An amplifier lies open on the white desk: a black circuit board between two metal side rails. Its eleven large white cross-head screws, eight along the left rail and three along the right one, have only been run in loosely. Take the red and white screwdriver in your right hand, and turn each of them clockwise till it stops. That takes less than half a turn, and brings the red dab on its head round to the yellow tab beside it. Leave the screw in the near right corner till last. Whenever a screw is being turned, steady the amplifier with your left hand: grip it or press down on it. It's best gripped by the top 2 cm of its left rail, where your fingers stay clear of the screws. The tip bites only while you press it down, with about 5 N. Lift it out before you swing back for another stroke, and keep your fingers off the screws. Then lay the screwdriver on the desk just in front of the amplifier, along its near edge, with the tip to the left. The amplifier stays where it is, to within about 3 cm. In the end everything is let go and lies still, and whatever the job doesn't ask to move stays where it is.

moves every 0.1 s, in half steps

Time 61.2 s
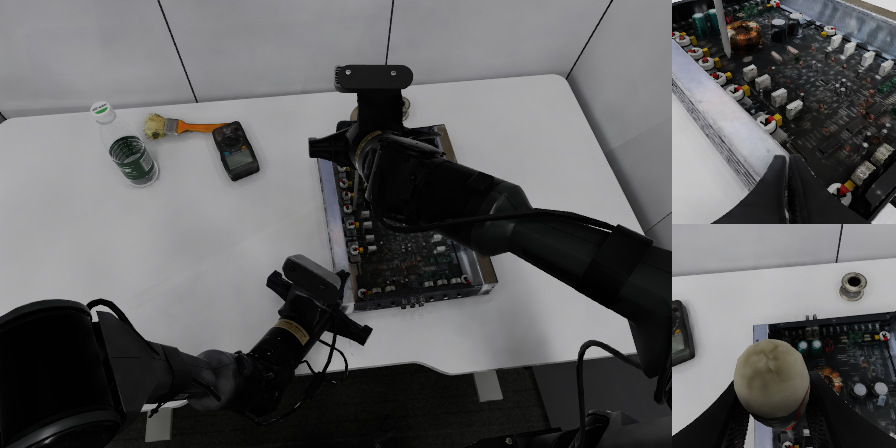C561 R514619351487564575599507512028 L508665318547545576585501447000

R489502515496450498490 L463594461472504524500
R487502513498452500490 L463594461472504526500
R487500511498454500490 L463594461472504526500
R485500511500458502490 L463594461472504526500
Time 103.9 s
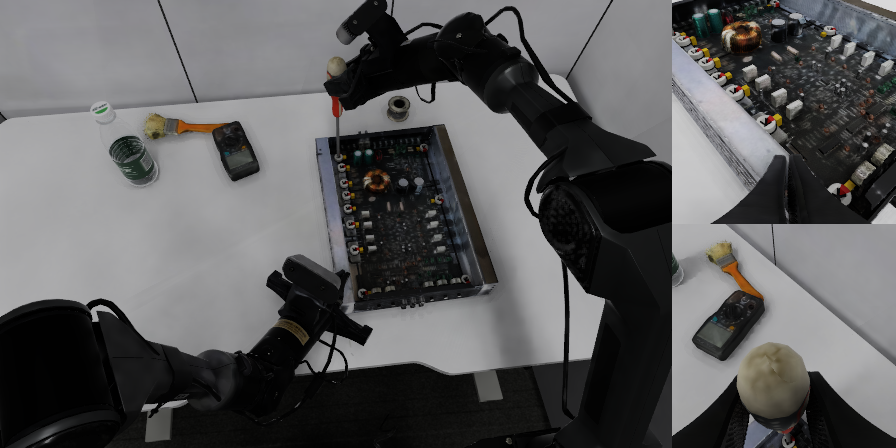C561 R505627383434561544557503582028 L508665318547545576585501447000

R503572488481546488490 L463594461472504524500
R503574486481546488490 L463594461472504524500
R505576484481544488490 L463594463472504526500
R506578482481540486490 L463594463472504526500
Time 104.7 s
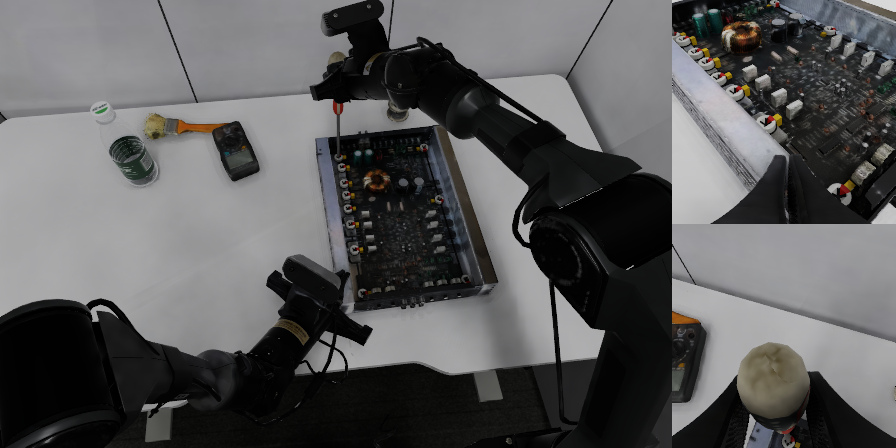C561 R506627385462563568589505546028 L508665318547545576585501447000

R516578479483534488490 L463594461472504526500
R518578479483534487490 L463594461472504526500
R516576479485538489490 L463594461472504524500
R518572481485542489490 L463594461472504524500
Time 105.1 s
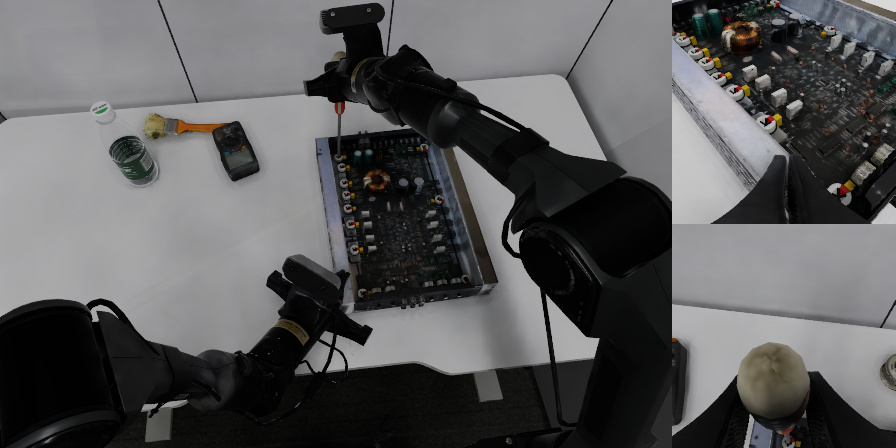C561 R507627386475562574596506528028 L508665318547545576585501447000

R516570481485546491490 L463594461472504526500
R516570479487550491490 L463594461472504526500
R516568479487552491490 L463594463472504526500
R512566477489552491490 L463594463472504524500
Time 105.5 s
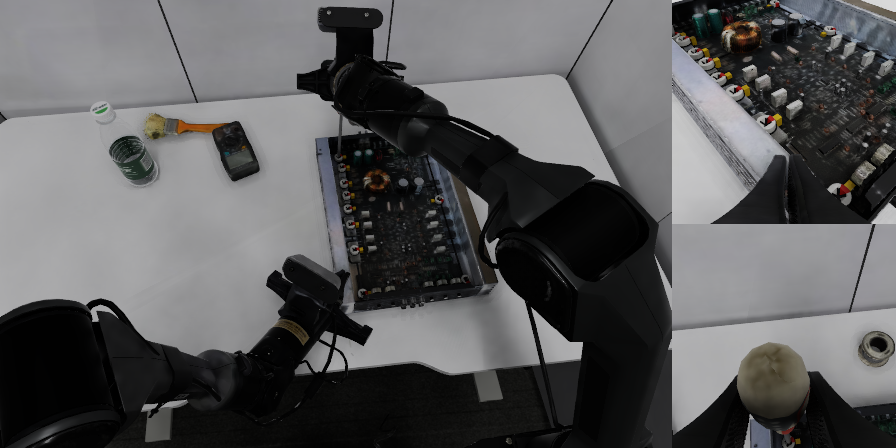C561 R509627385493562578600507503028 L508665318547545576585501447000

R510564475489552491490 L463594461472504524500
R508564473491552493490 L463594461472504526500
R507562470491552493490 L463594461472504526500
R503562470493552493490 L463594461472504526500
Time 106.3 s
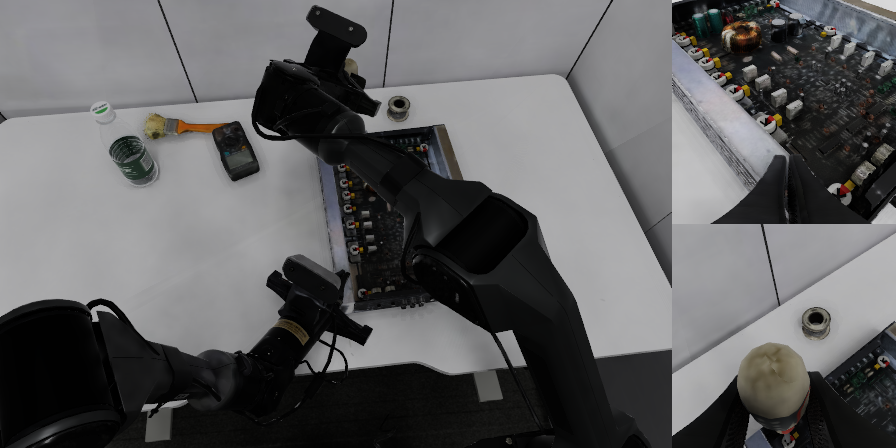C561 R511627382533560573587510453028 L508665318547545576585501447000

R497472494508504499490 L463594461472504526500
R494466496508500501490 L463594463472504526500
R496470498508500501490 L463594463472504524500
R498472498506500499490 L463594461472504524500
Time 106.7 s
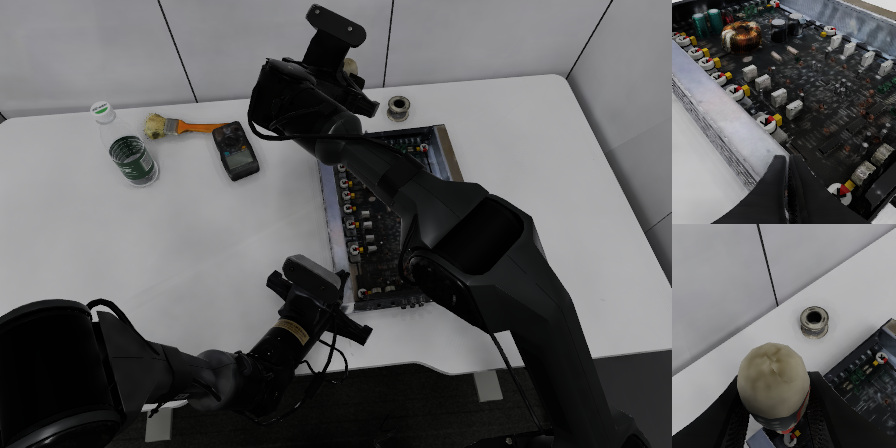C561 R511626381533560573587511451028 L508665318547545576585501447000

R498476498506500499490 L465594461472504524500
R496476498506498499490 L463594461472504526500
R496480498506498499490 L463594461472504526500
R496480498506498499490 L463594461472504526500
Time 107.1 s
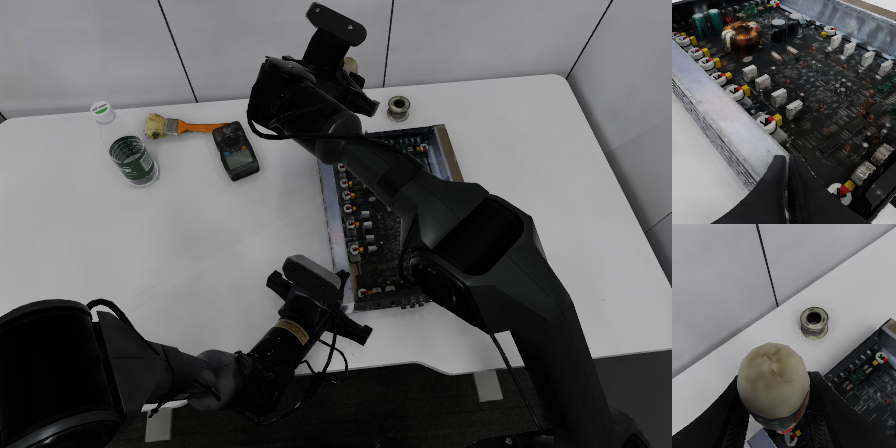C561 R511625381533560573586512451028 L508665318547545576585501447000

R498482498506498499490 L463594461472504526500
R500486500 L463594461472504524500
R502492502 L463594461472504524500
L463594461472504526500
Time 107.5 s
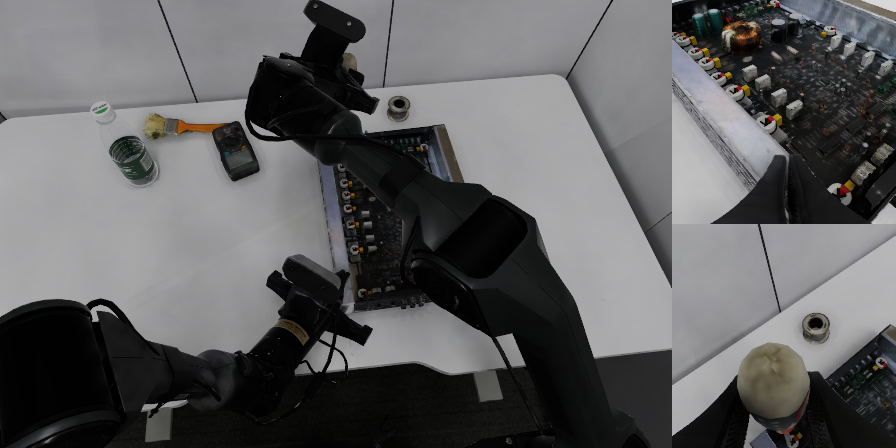C561 R510623381533558574587512452028 L508665318547545576585501447000

L463594461472504526500
L463594463472504526500
L463594463472504524500
L463594461472504524500
L463594461472504526500
R506490501498484498490 L463594461472504526500
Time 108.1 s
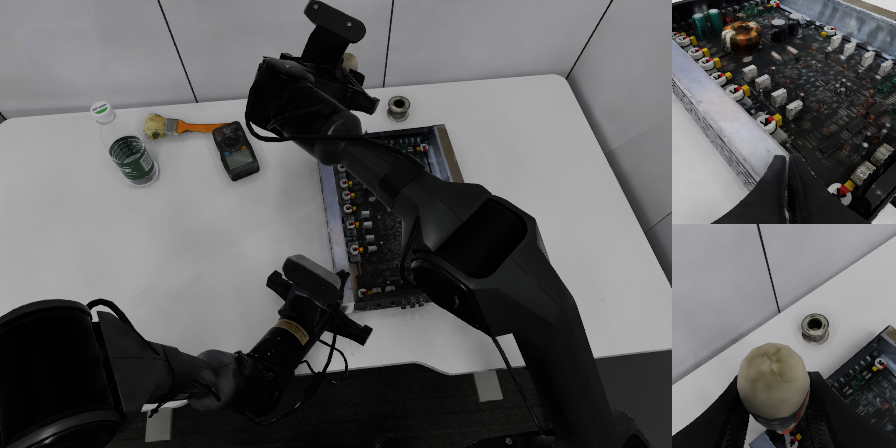C561 R511623381533558574587511452028 L508665318547545576585501447000

R514480499498468498490 L463594461472504526500
R522472504498456498490 L463594461472504524500
R529468511500454498490 L463594461472504524500
R535474513500452498490 L463594461472504526500
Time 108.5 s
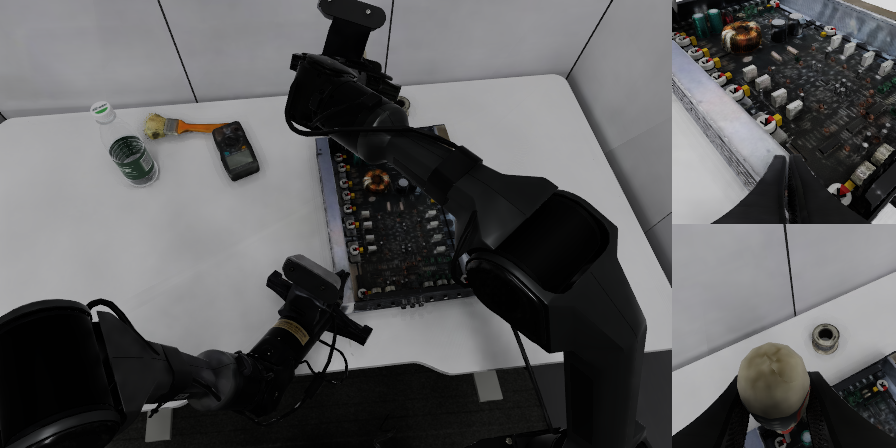C561 R514618381517558579596509472028 L508665318547545576585501447000

R537480513498452498490 L463594461472504526500
R539484513498450498490 L463594461472504526500
R541484516500450498490 L463594463472504526500
R543486516502452498490 L463594461472504524500
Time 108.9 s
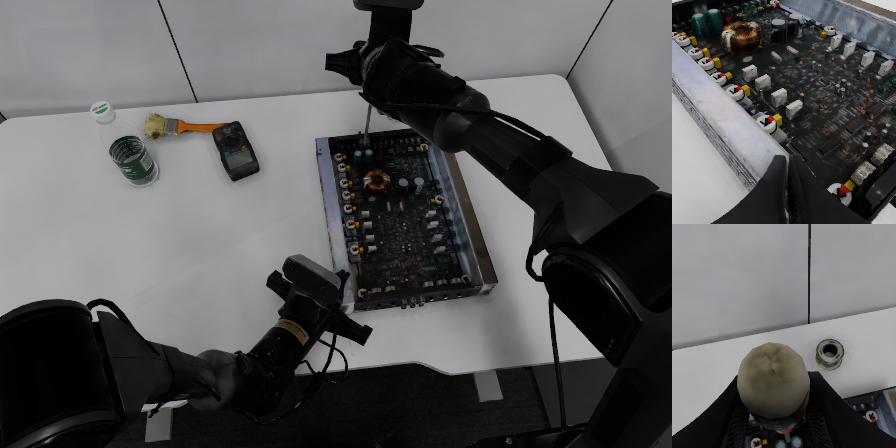C561 R522616383497560580600507499028 L508665318547545576585501447000

R545486516504454498490 L463594461472504524500
R541488516504458498490 L463594461472504526500
R537488515504462500490 L463594461472504526500
R531490515504464500490 L463594461472504526500
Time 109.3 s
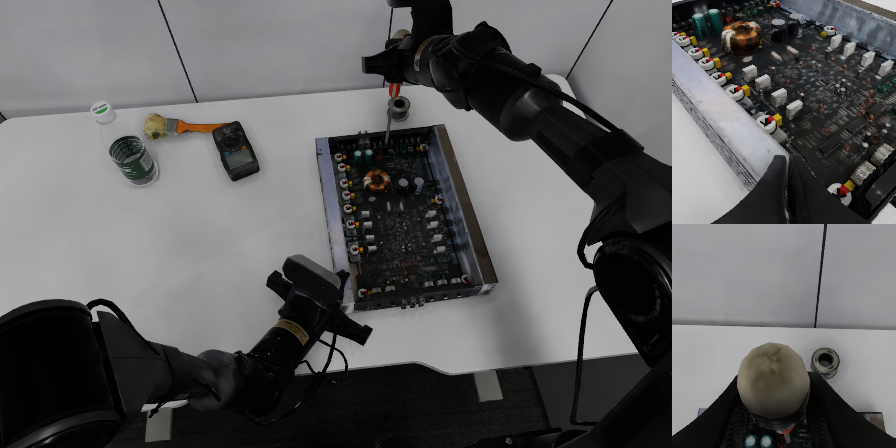C561 R529616384480561576598505522028 L508665318547545576585501447000

R529490513504466502490 L463594463472504524500
R531492513506466503490 L463594463472504524500
R533490513506464503490 L463594461472504526500
R539494513506460503490 L463594461472504526500
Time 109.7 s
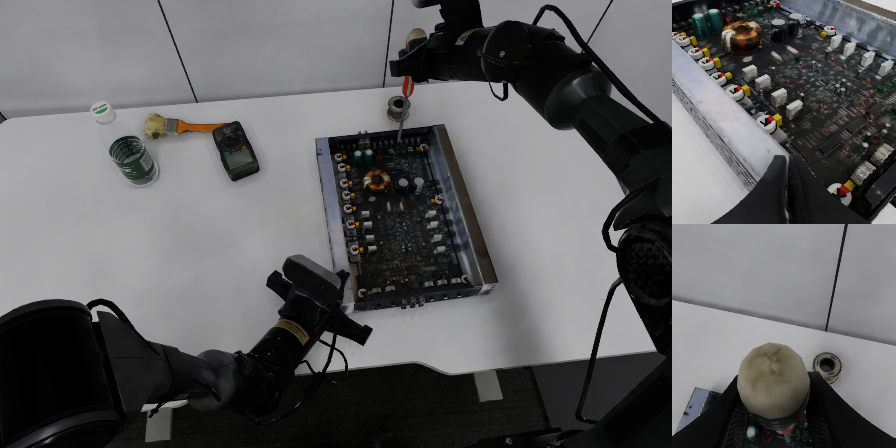C561 R535616385465561571591505542028 L508665318547545576585501447000

R541500514506456501490 L463594461472504526500
R541506516506454501490 L463594461472504526500
R539514515504454500490 L463594461472504524500
R525510512502468502490 L463594461472504524500
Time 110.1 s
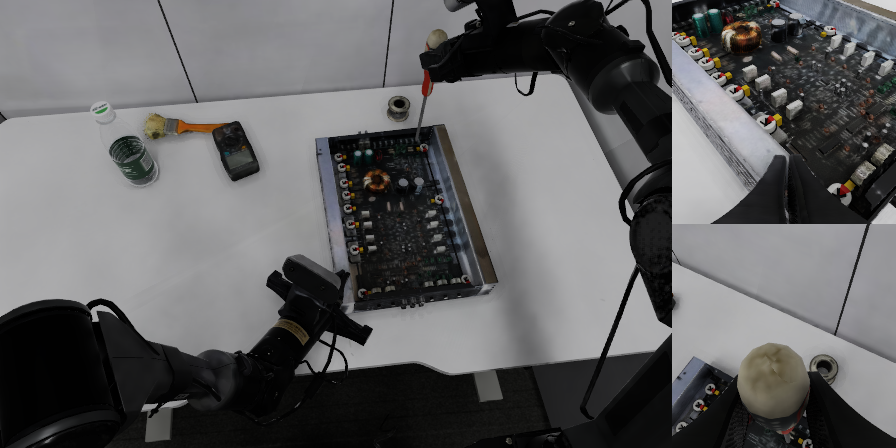C561 R542618386449561560578502563028 L508665318547545576585501447000

R519512512502472504490 L463594461472504526500
R517512513502474504490 L463594461472504526500
R513512513502472504490 L463594461472504526500
R511508511502480504490 L463594461472504524500
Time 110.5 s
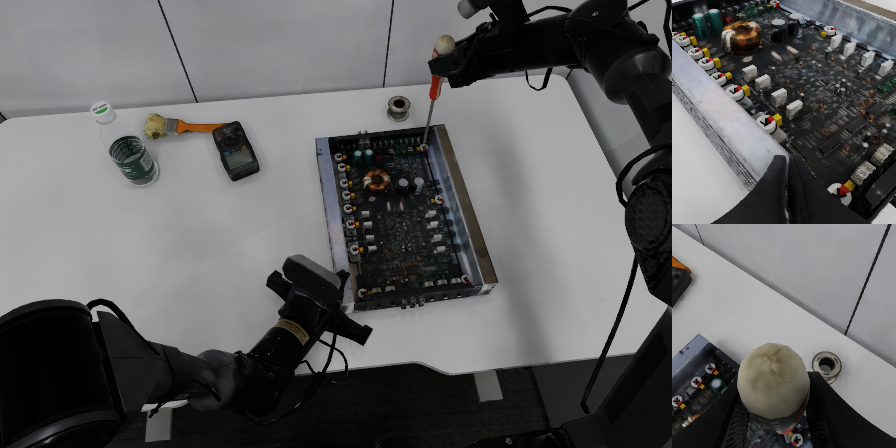C561 R545621386441562552567502574028 L508665318547545576585501447000

R507506511501484506490 L463594461472504524500
R505506510501484506490 L463594463472504526500
R505508512501482508490 L463594463472504526500
R505510512501482506490 L463594461472504526500
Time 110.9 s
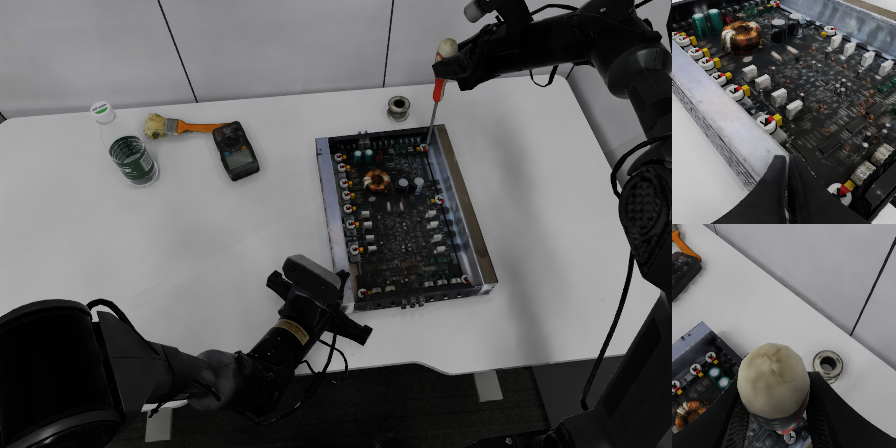C561 R546623387437562546560501580028 L508665318547545576585501447000

R505510510501482506490 L465594461472504524500
R503504508501488508490 L465594461472504524500
R501498508503494508490 L463594461472504526500
R499494508503498508490 L463594461472504526500
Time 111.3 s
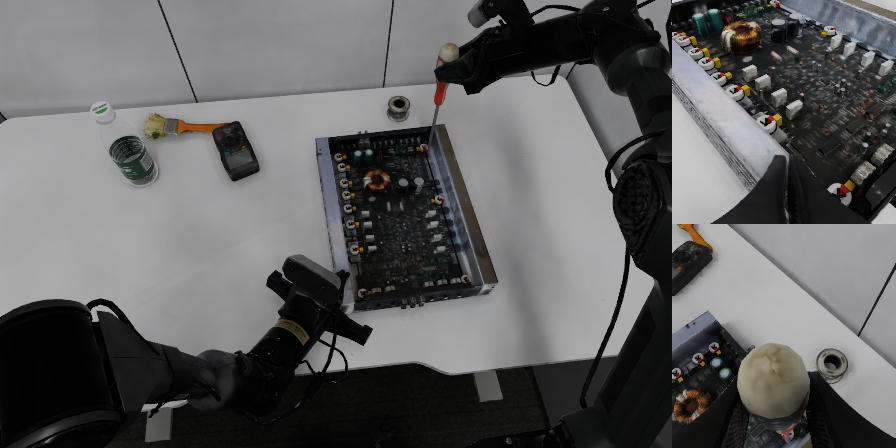C561 R547625388434563542554501584028 L508665318547545576585501447000

R499492510503500508490 L463594461472504526500
R499492508501500508490 L463594463472504524500
R499492508501500508490 L463594463472504524500
R499494506501502506490 L463594461472504526500
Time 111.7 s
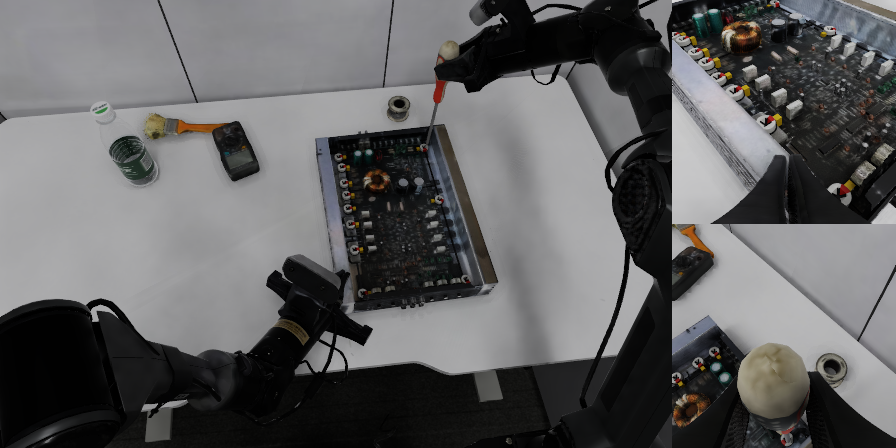C561 R547624388433561542554502584028 L508665318547545576585501447000

R500496504 L463594461472504526500
L463594461472504526500
L463594461472504524500
L463594461472504524500
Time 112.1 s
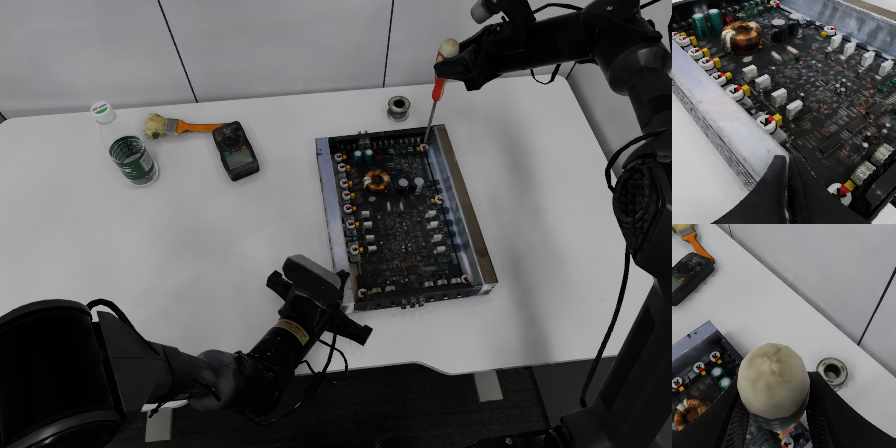C561 R546623388432560542554502584028 L508665318547545576585501447000

L463594461472504526500
R500510500498500500490 L463594461472504526500
R500518502496500502490 L463594461472504526500
R502530500492500499490 L463594461472504524500
R504540498490500499490 L463594461472504524500
R507554493486498495490 L463594461472504526500
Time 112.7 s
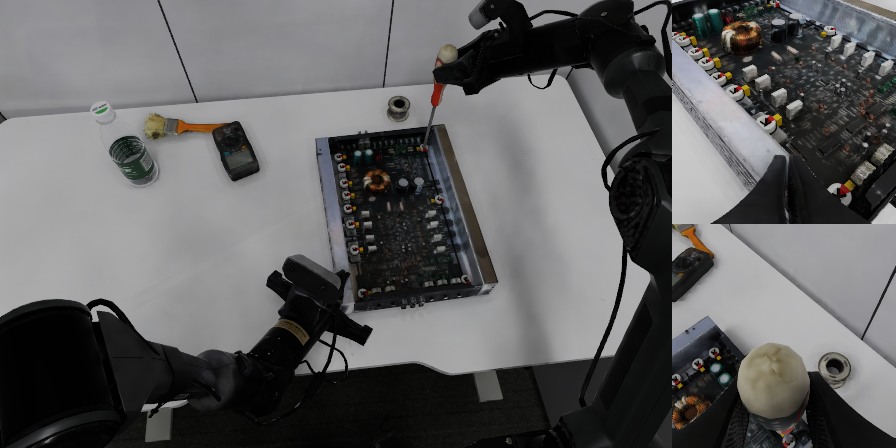C561 R547626389432560541555504584028 L508665318547545576585501447000

R511568487485498493490 L463594463472504526500
R507566491485514493490 L463594463472504526500
R503562492483530490490 L463594461472504524500
R499562492483542490490 L465594461472504524500
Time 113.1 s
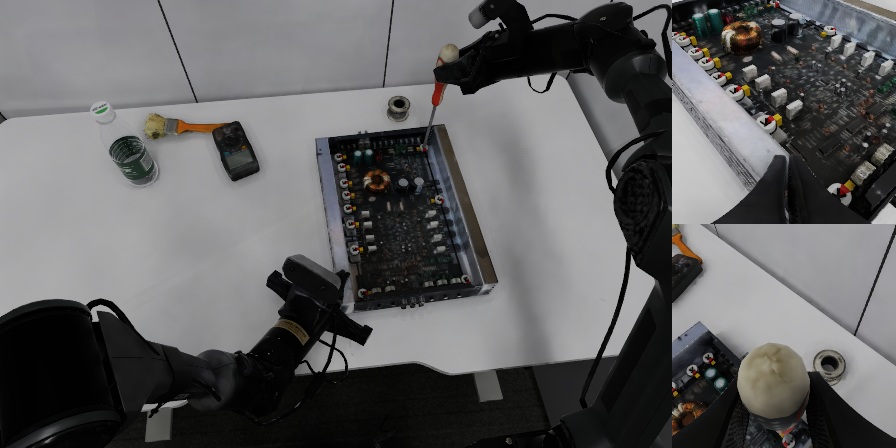C561 R547626389436560548563506578028 L508665318547545576585501447000

R495564492481546488490 L465594461472504526500
R493564489481546488490 L463594461472504526500
R493566487481544488490 L463594461472504526500
R493566485481544488490 L463594461472504524500
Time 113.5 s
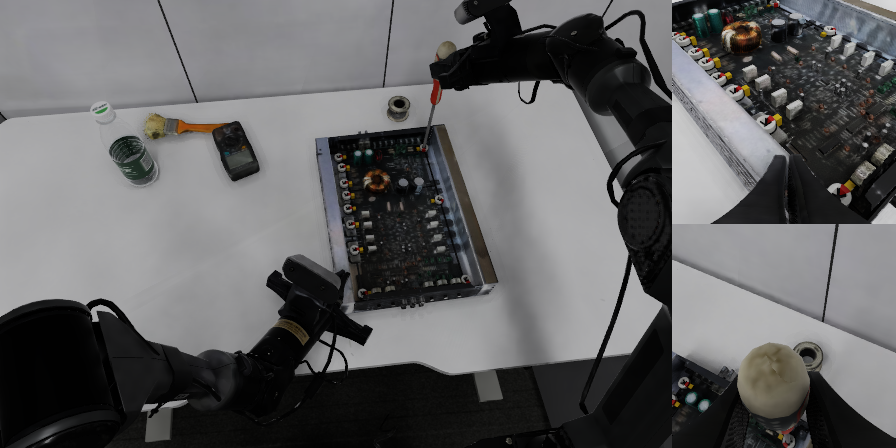C561 R547626391453563562582506557028 L508665318547545576585501447000

R495568486481544490490 L463594463472504524500
R497570484481542490490 L463594463472504526500
R500570482479540490490 L463594461472504526500
R502572480479536490490 L463594461472504526500
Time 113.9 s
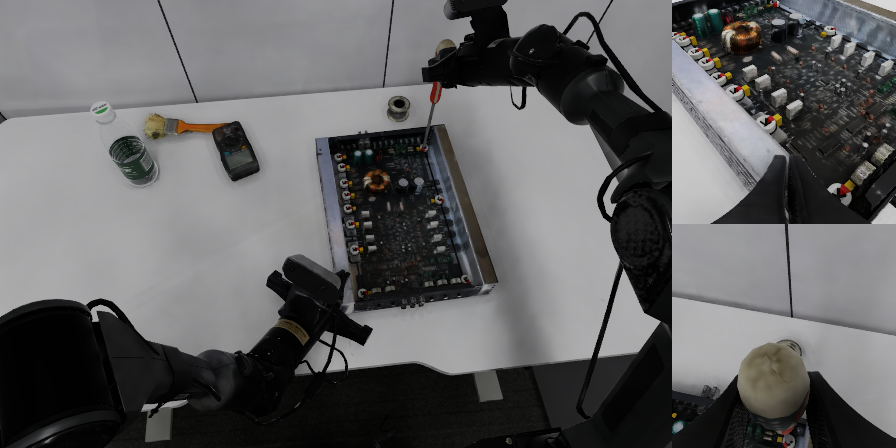C561 R547627392472564571594505533028 L508665318547545576585501447000

R502574478479532490490 L465594461472504524500
R504572476481530490490 L463594461472504524500
R506572476481530490490 L463594461472504526500
R508572477481530490490 L463594461472504526500
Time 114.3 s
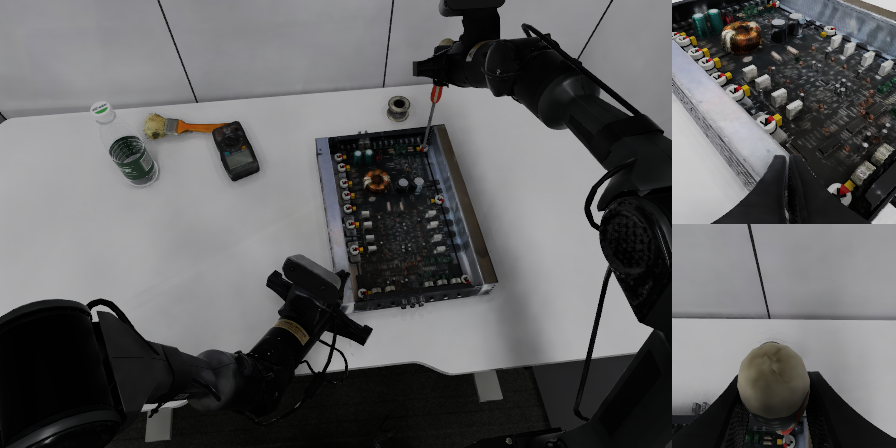C561 R548627393485565575599505515028 L508665318547545576585501447000

R510570479481532490490 L463594461472504526500
R510568479483536492490 L463594461472504524500
R510566479483540492490 L463594463472504524500
R510564479485544493490 L463594463472504526500
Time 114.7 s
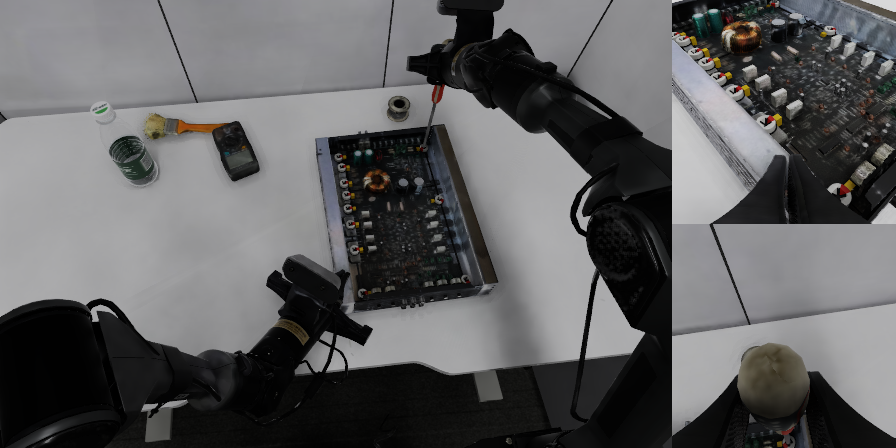C561 R549626392499564577600505497028 L508665318547545576585501447000

R508562479485548493490 L463594461472504526500
R506560476487552493490 L463594461472504526500
R506558476489554493490 L465594461472504524500
R504558474489554493490 L463594461472504524500
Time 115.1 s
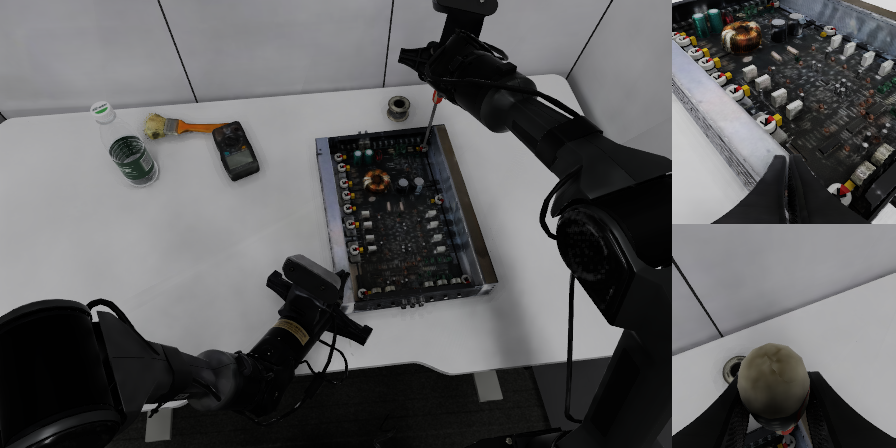C561 R550626392520564574596505471028 L508665318547545576585501447000

R500556474491554493490 L463594461472504526500
R496556474491552493490 L463594461472504526500
R492554473491552493490 L463594461472504526500
R490554473491552491490 L463594461472504524500
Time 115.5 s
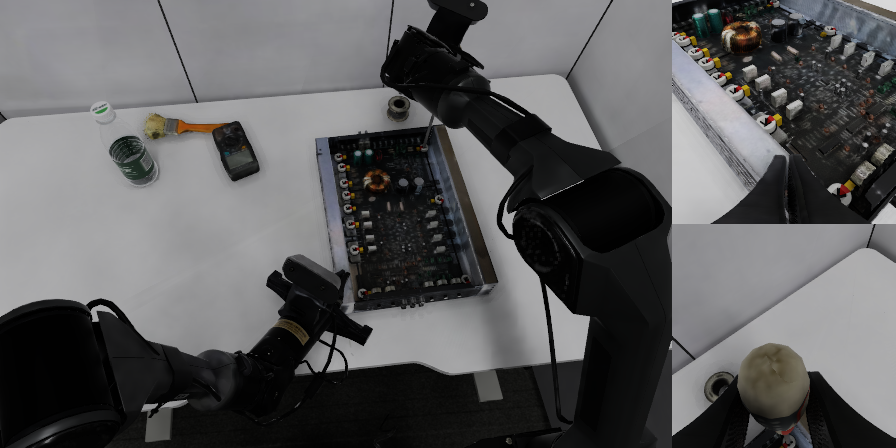C561 R551626390541562567583505445028 L508665318547545576585501447000

R486554473493552491490 L463594463472504524500
R489516483501534494490 L463594463472504526500
R495480494506518495490 L463594461472504526500
R496472496506506497490 L463594461472504526500
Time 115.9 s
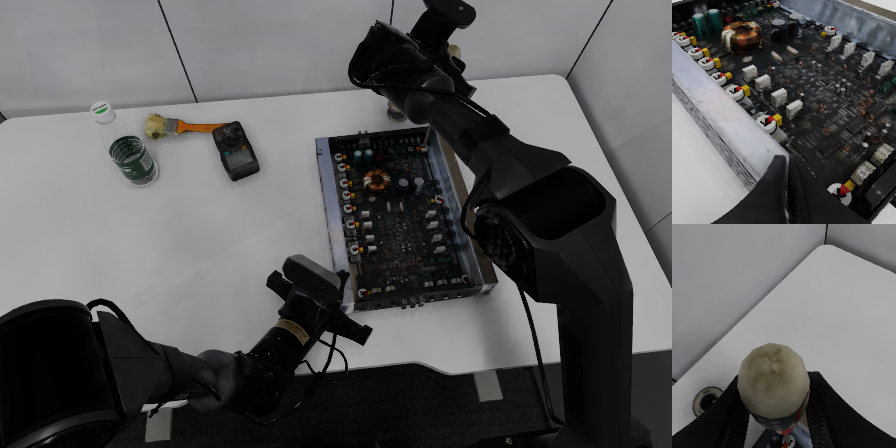C561 R550626389553561559572505431028 L508665318547545576585501447000

R494466496508502499490 L463594461472504524500
R494468497508500499490 L463594461472504524500
R494472499508498499490 L463594461472504526500
R496472500506498497490 L463594461472504526500
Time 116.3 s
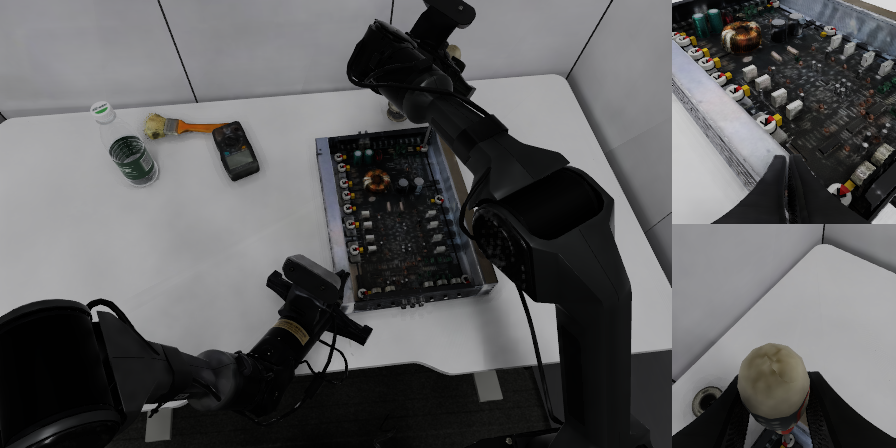C561 R550626388553561559571505430028 L508665318547545576585501447000

R496472500506498497490 L463594461472504526500
R496474500506498497490 L463594461472504524500
R496474500506500499490 L463594461472504524500
R496476500506500499490 L463594461472504526500
R500482500 L463594463472504526500
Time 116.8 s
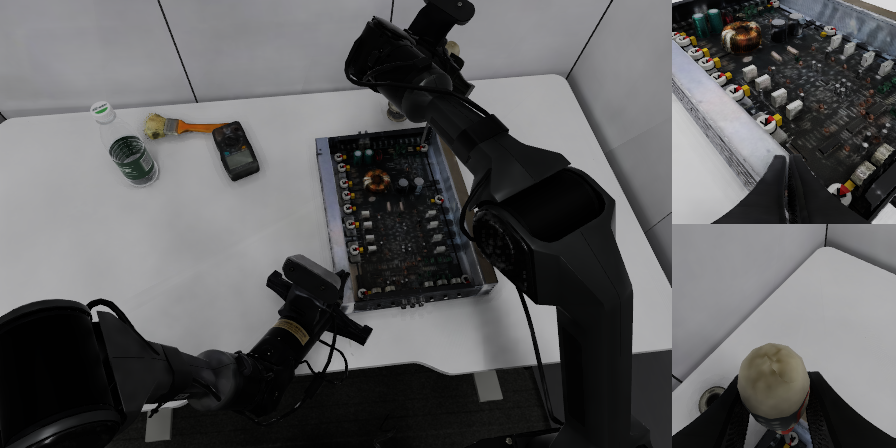C561 R549624388553560560572506431028 L508665318547545576585501447000

R502488500 L463594463472504526500
R502494500 L463594461472504524500
L465594461472504524500
L465594461472504526500
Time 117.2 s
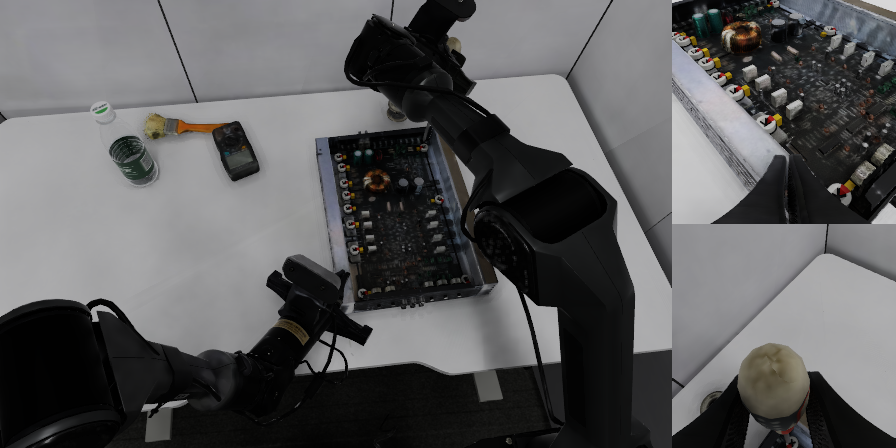C561 R549622388553559561572506431028 L508665318547545576585501447000

L463594461472504526500
R498498500498484498490 L463594461472504526500
R494494499496466498490 L463594461472504524500
R490492499494454497490 L463594461472504524500
R488492501494448497490 L463594461472504526500
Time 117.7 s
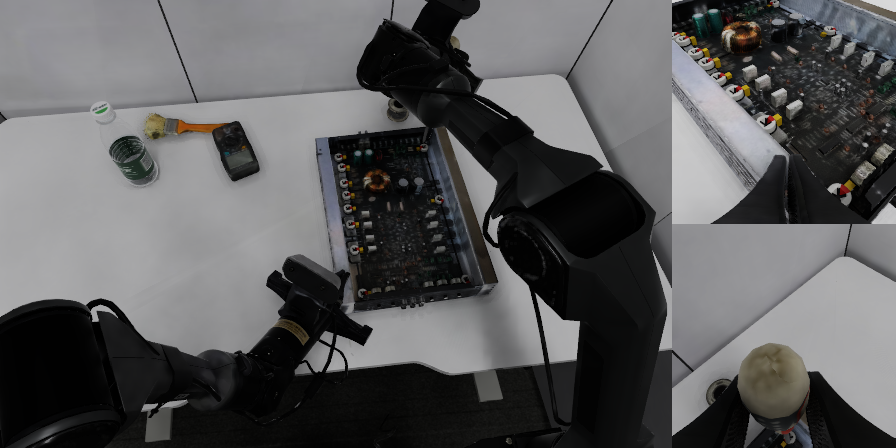C561 R548620387544559568582504443028 L508665318547545576585501447000

R492496497494448497490 L463594463472504526500
R493500493494448497490 L463594463472504526500
R489502491494448497490 L463594461472504524500
R487502489494448497490 L463594461472504524500
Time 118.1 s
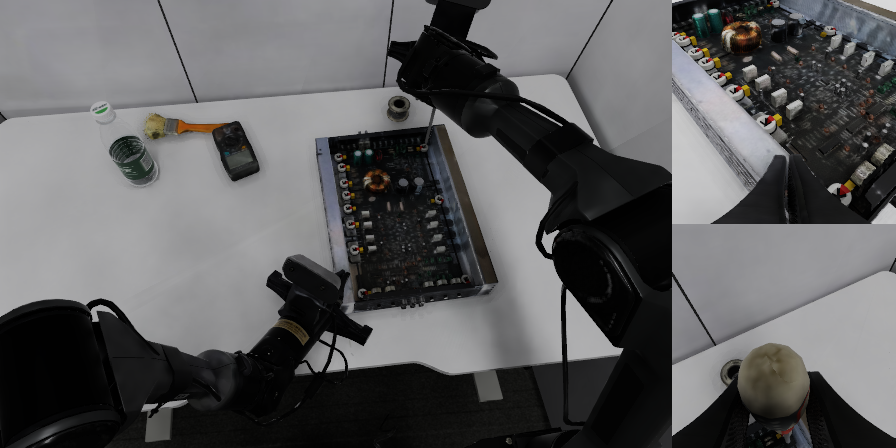C561 R547619386525561575595501468028 L508665318547545576585501447000

R485502485494448496490 L463594461472504526500
R485500483496448496490 L463594461472504526500
R486500479496448496490 L463594461472504526500
R484500477498448498490 L463594461472504524500
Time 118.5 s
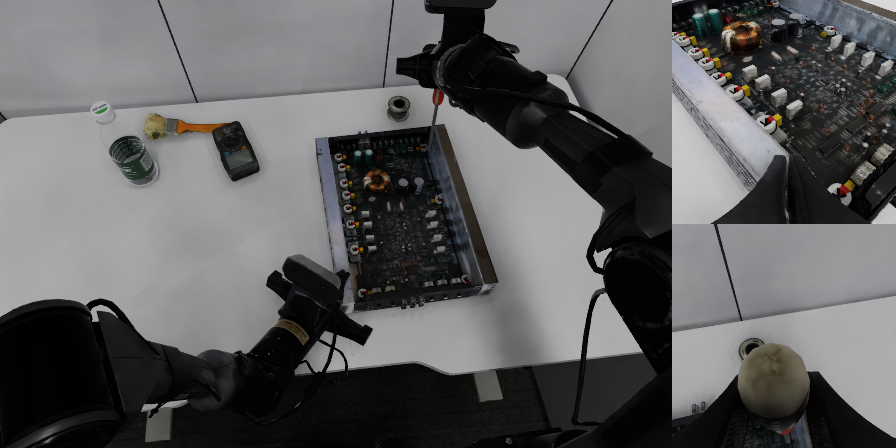C561 R545618382506563578600497496028 L508665318547545576585501447000

R484500475498448498490 L463594461472504524500
R486498475500450498490 L463594461472504526500
R486498475502452498490 L463594461472504526500
R488498475502454498490 L463594461472504526500
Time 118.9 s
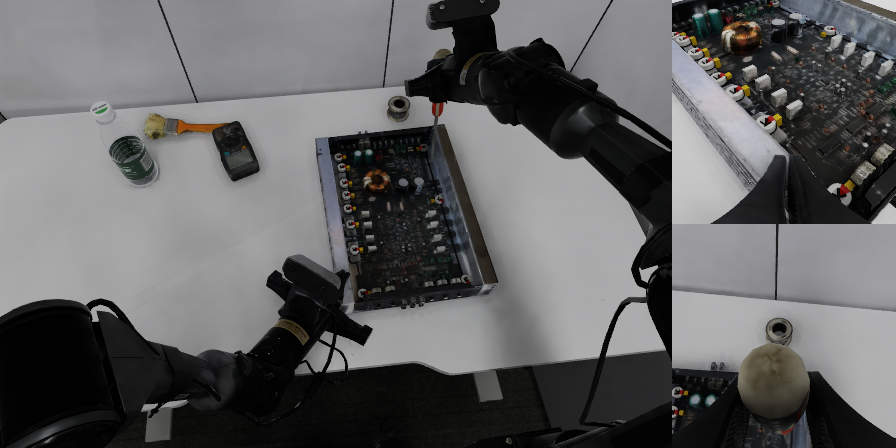C561 R543619377486566574597494524028 L508665318547545576585501447000

R488498473504454498490 L463594463472504524500
R490496471504454498490 L463594463472504524500
R493498469504454498490 L463594461472504526500
R493500465504452498490 L463594461472504526500
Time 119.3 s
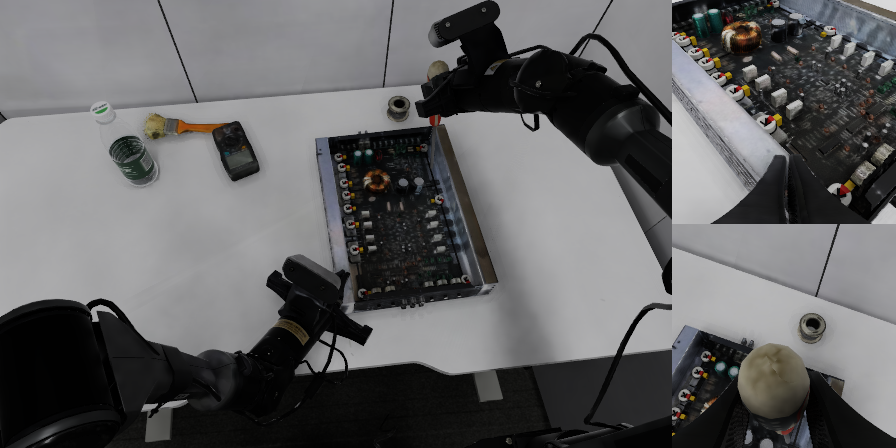C561 R541619371467566567586492550028 L508665318547545576585501447000

R495504461502452498490 L463594461472504526500
R497508460502452498490 L463594461472504524500
R499508460502454498490 L463594461472504524500
R501510460502454498490 L463594461472504526500
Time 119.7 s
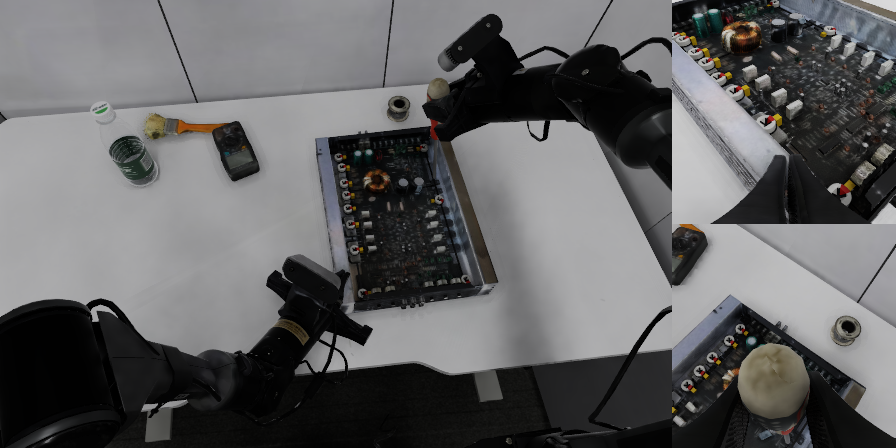C561 R540620364451567555568490573028 L508665318547545576585501447000

R501510460502454498490 L463594461472504526500
R503510462502454500490 L463594461472504526500
R505512464502452500490 L463594461472504524500
R507514468502454500490 L463594461472504524500
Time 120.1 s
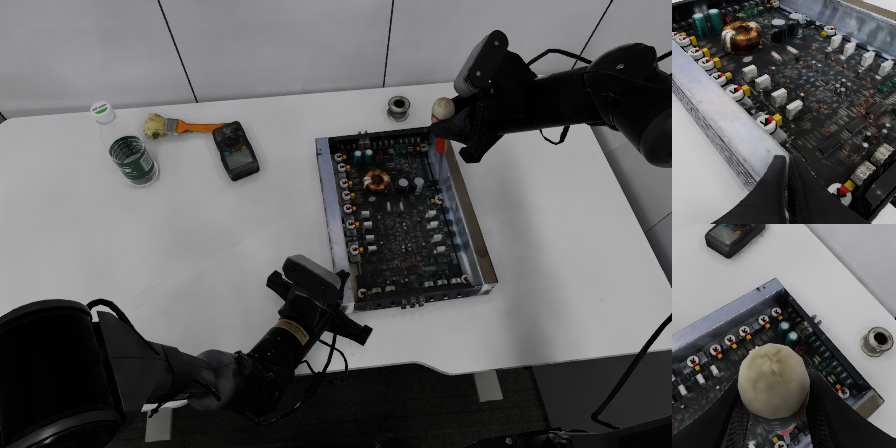C561 R541621356440568541545486588028 L508665318547545576585501447000

R503510484500468502490 L463594463472504526500
R503512488500472504490 L463594461472504526500
R505510490499474506490 L463594461472504526500
R507512491502474504490 L463594461472504526500
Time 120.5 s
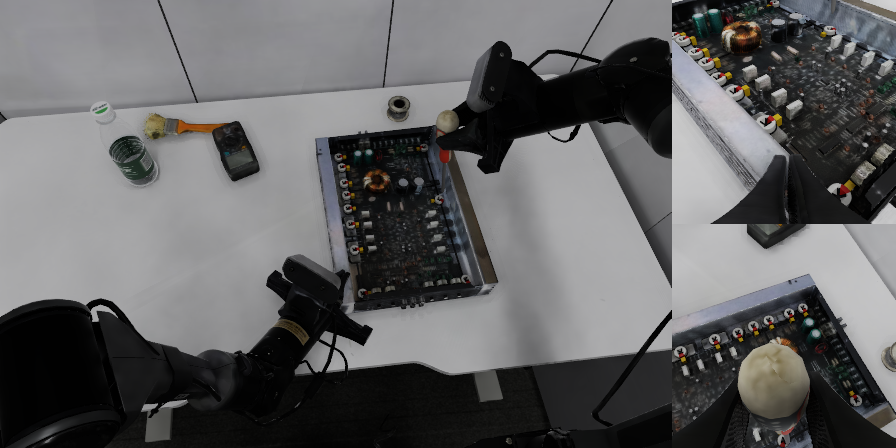C561 R542622353435569530528485595028 L508665318547545576585501447000

R504508496499482506490 L463594461472504524500
R504508498499482506490 L463594461472504524500
R506510499499480506490 L463594463472504526500
R508514497502478504490 L463594463472504526500
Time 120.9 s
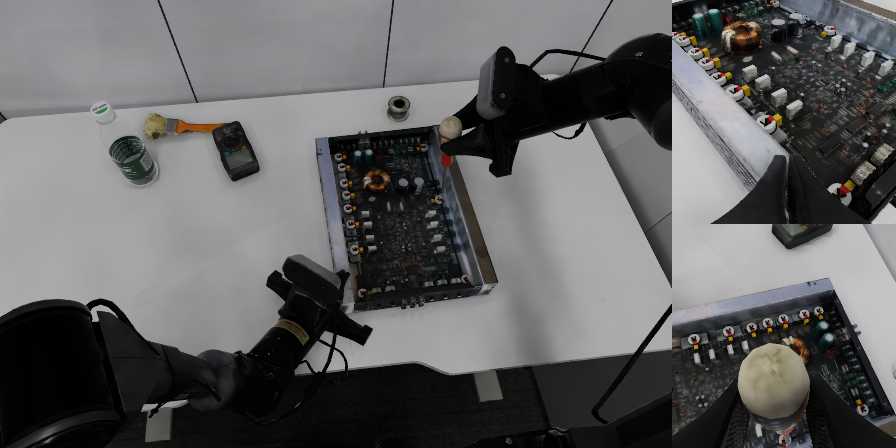C561 R543623351431569522516485597028 L508665318547545576585501447000

R508514497502478504490 L463594461472504526500
R504510498500486504490 L463594461472504524500
R502506502497494506490 L463594461472504524500
R502506504 L463594461472504526500
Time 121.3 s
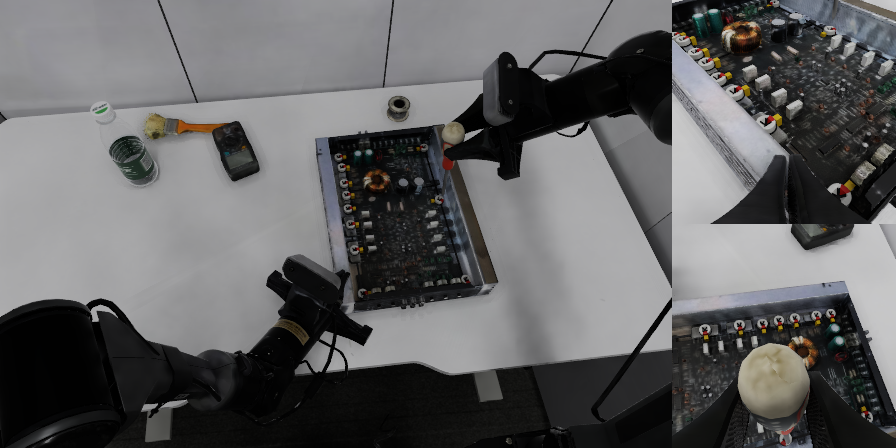C561 R544624350430569517508484598028 L508665318547545576585501447000

R501504506497502506490 L463594461472504526500
R501504508 L463594461472504526500
R501504508497502506490 L463594461472504524500
R499504506 L463594461472504524500
